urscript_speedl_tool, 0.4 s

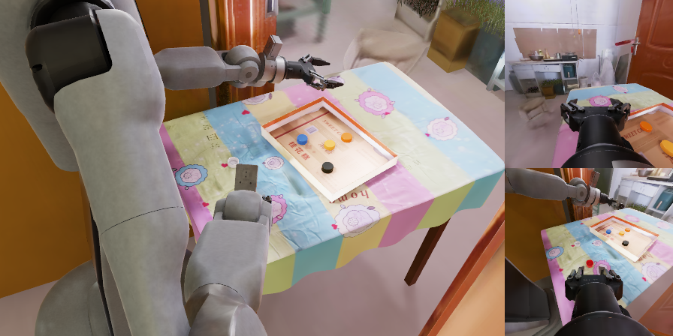R -1 829 659, 7 71 70, 99 0 -10, 45. L 244 794 1094, 93 27 25, 26 0 -97, 102. Camera 896, 0 74 67, 100 0 0

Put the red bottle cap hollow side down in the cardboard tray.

speedl(in_tool([-0.011, 0.000, 0.014, 0.00, 0.01, -0.01]), a=5) # right
rq_move(140) # right
speedl(in_tool([0.000, 0.000, 0.000, 0.00, 0.00, 0.00]), a=5) # left
rq_move(0) # left
